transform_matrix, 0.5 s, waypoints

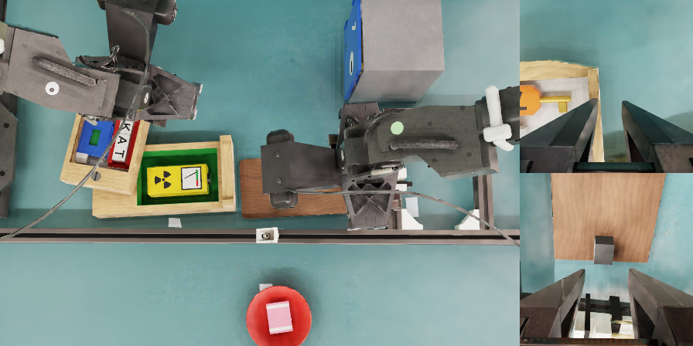R -32 -103 57, 0 0 -100, 100 7 0, 31. L 85 169 72, 34 -8 -94, -24 -97 0, 17. Camera -162 14 804, 18 1 -98, 1 -100 -1
right matrix: -0.067 0.998 0.001 -0.032 0.998 0.067 0.000 -0.103 0.000 0.001 -1.000 0.057; gripper: 0.031
left matrix: 0.909 -0.239 0.343 0.085 -0.226 -0.971 -0.080 0.169 0.352 -0.005 -0.936 0.072; gripper: 0.017

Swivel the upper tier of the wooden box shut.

right matrix: -0.066 0.998 0.001 -0.032 0.998 0.066 -0.001 -0.103 -0.001 0.001 -1.000 0.057; gripper: 0.030
left matrix: 0.589 -0.776 0.225 0.014 -0.732 -0.631 -0.257 0.113 0.341 -0.013 -0.940 0.069; gripper: 0.016
